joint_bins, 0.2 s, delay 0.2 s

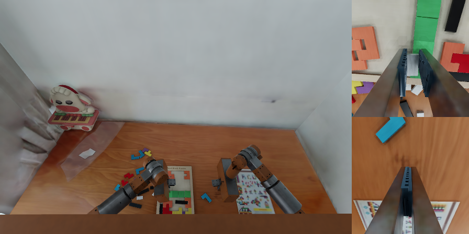R joints 116 -75 -125 -88 28 100 -56, 325 -212 57, 1 3 -100, 100 0 1, 0. L joints -92 -102 141 -88 0 90 34, 330 43 40, 0 -18 -98, -100 -8 1, 13. Torso joints 294. Base. Camera 58 -1 885, 66 0 -75, 0 -100 0

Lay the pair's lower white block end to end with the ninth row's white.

128 128 128 128 128 128 128 0 128 127 128 133 128 126 128 0 128 128 128 128
